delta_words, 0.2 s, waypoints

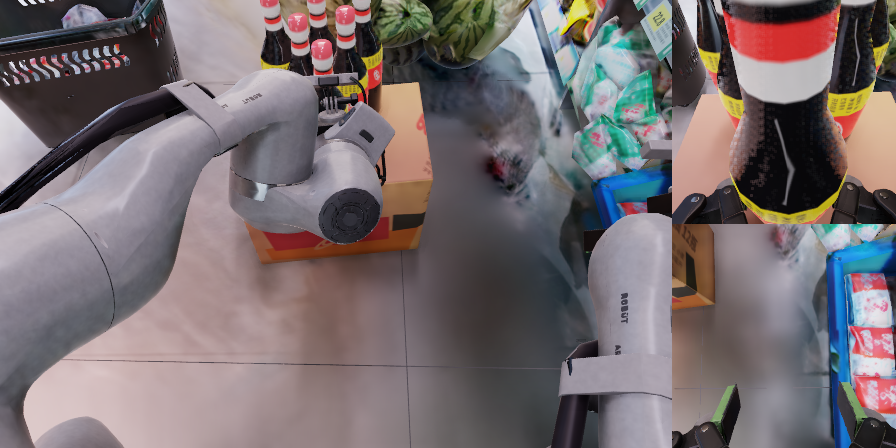R 371 609 335, 1 88 47, 100 0 -1, 87. L -45 616 578, -11 49 86, 99 1 12, 65. Camera 987, -4 85 52, 100 5 0

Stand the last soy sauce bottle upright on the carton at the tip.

R right 0 open 1 L right 6 down 5 away 14 ccw 1 tipright 1 close 40
